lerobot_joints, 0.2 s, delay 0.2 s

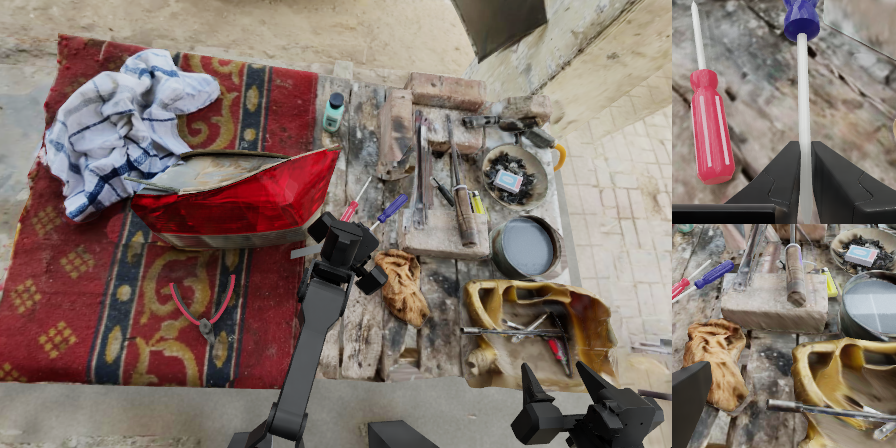R joints -1 69 75 -44 0 1, 351 -251 302, 79 0 -61, -2 -100 -1, 86. L joints -20 149 129 -25 15 24, 605 -17 53, 54 -47 -69, -73 -67 -11, 3. Camera 420 144 845, 27 -14 -95, -3 -99 13
{"right_j1.pos": -0.5, "right_j2.pos": 68.9, "right_j3.pos": 74.7, "right_j4.pos": -43.6, "right_j5.pos": -0.1, "right_j6.pos": 1.0, "right_grip.pos": 100, "left_j1.pos": -20.3, "left_j2.pos": 149.4, "left_j3.pos": 128.8, "left_j4.pos": -25.4, "left_j5.pos": 15.0, "left_j6.pos": 24.1, "left_grip.pos": 4}

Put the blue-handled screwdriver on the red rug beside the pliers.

{"right_j1.pos": -0.5, "right_j2.pos": 68.9, "right_j3.pos": 74.7, "right_j4.pos": -43.6, "right_j5.pos": -0.1, "right_j6.pos": 1.0, "right_grip.pos": 100, "left_j1.pos": -18.1, "left_j2.pos": 134.9, "left_j3.pos": 101.5, "left_j4.pos": -12.3, "left_j5.pos": 13.4, "left_j6.pos": 20.5, "left_grip.pos": 0}
